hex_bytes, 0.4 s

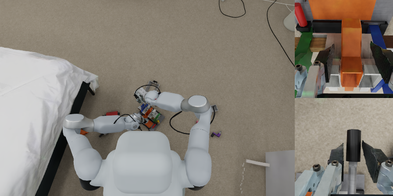R -78 1368 495, -39 87 31, 62 0 78, 28. L -18 1392 342, 27 90 34, -79 0 62, 52. Camera 1495, 0 94 34, 100 0 0

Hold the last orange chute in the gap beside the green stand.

89A805616800800800B8696990C6077747F271A00B
